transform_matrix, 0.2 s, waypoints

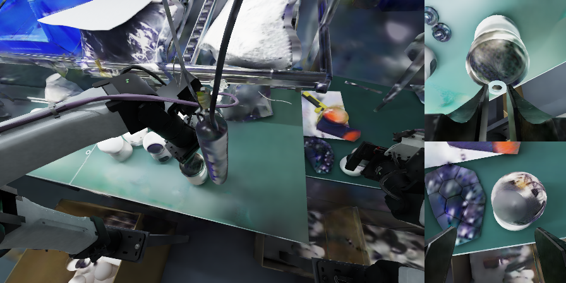R 332 -443 149, 83 -22 -51, -26 -97 -2, 87. L 245 117 278, 18 -17 -97, -67 -74 0, 19. Camera 60 -24 695, 49 16 -86, 13 -99 -11
right matrix: 0.486 -0.259 0.835 0.332 -0.145 -0.966 -0.216 -0.443 0.862 -0.016 -0.507 0.149; gripper: 0.087
left matrix: 0.718 -0.672 0.181 0.245 -0.652 -0.740 -0.165 0.117 0.245 0.001 -0.969 0.278; gripper: 0.019

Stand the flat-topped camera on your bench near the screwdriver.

right matrix: 0.427 -0.335 0.840 0.334 -0.163 -0.942 -0.293 -0.464 0.889 -0.012 -0.457 0.154
left gripper: 0.007
